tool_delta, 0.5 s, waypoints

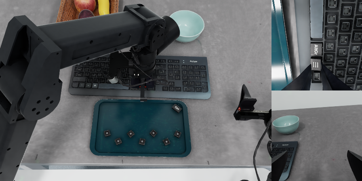R 307 496 275, -1 24 97, 100 7 -1, 88. L 21 590 348, 0 100 5, 4 -5 100, 11. Camera 623, 0 87 48, 100 0 0

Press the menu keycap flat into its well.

R500500500 L500500509500500500494
